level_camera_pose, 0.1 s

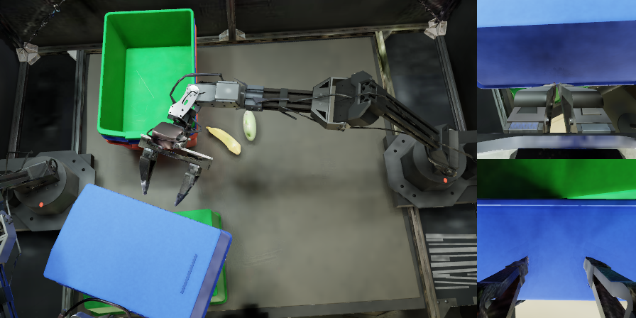R -169 843 200, -33 26 -91, 94 1 -34, 63. L -259 849 -41, 20 76 62, 94 4 -35, 0. Camera 1061, -1 95 31, 100 1 0
R458711300467526409594501466063 L435712240520576562594504465000

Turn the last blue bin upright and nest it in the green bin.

R458712298467525409594500466063 L436711241522576561594501465000
